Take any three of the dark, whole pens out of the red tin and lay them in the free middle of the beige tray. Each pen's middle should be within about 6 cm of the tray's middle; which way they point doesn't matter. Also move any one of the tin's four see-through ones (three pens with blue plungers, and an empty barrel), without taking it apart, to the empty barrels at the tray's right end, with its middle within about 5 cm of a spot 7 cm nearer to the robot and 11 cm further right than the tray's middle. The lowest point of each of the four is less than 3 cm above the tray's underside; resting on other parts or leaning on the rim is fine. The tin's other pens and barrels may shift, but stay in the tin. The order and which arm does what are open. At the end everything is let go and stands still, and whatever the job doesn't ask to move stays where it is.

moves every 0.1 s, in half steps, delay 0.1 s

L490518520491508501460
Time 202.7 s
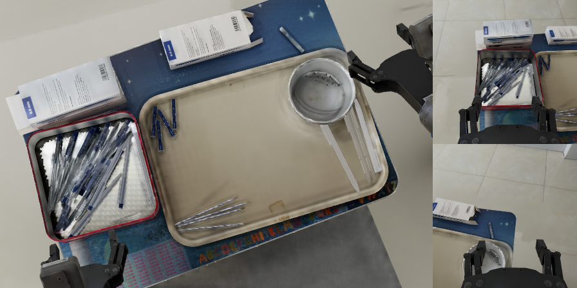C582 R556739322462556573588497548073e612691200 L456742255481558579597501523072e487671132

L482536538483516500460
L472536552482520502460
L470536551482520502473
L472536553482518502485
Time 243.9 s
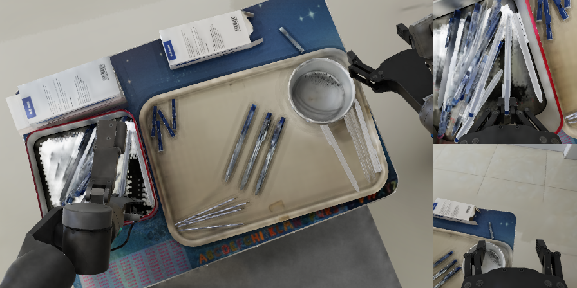C582 R556739322462556573588497548073e612691200 L463786272502597525599500489007e422670207

L501422509e480476469
L500424504
L501454503
L500482506
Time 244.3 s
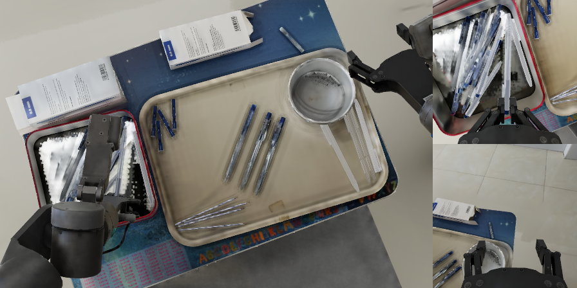C582 R556739322462556573588497548073e612691200 L463772272503597525599500489007e419665202

hold
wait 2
L530500505502512501500
L559500507503522499500
L578500503501526496500
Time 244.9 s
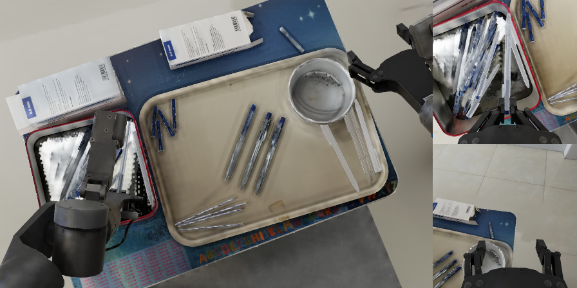C582 R556739322462556573588497548073e612691200 L466771273504596526599500484007e419665203

L573502504503526497500
L575502505503528497500
L576502503501528498500
L575500505503526499500e523526524
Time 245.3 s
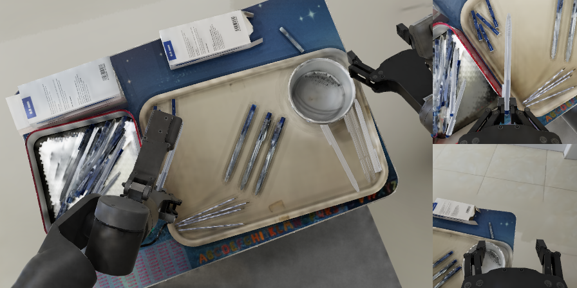C582 R556739322462556573588497548073e612691200 L481771274511596527594499465007e422669208

L573502504503526497500e524526522
L575504500501526496500
L571504503501526498500
L571502505503526499500
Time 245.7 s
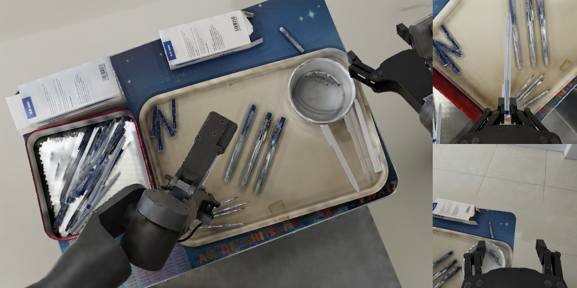C582 R556739322462556573588497548073e612691200 L496771275517595526585499448007e427673214

L570502507503526499500
L571504503503528499500
L571504505503528499500e533516532
L570504502503526499500e536516530
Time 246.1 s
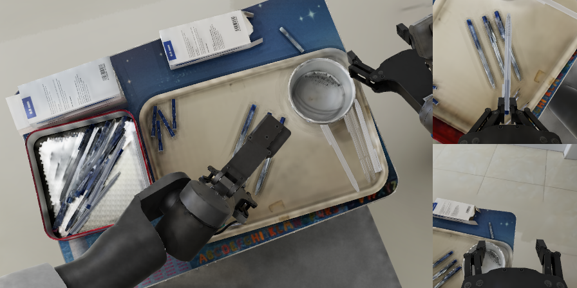C582 R556739322462556573588497548073e612691200 L511771276523594524573499432007e433675223

L571504503501524496500
L570510502501528498500
L566516507504528500500
L564524507503516499500
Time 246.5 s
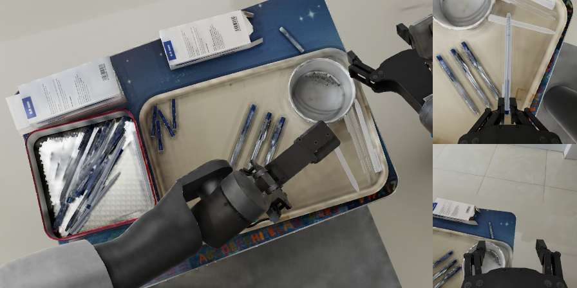C582 R556739322462556573588497548073e612691200 L526772277529593521558499419007e441677230

L561534503500506500500
L559542501
L552546498
L530532499e536526494
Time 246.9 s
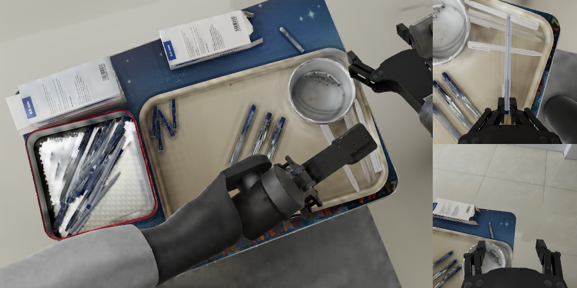C582 R556739322462556573588497548073e612691200 L538779278531593520554500416007e451681235

L513530499e522520491
L507534498
L505528498
L502522494
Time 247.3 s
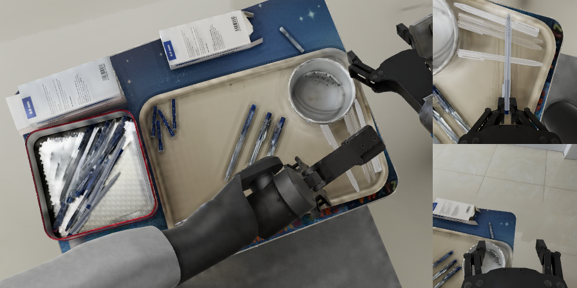C582 R556739322462556573588497548073e612691200 L541785279531593520554500416007e457685235

L501514496500500500514
L499508497500500500509
L501500498500502500505
L501496498
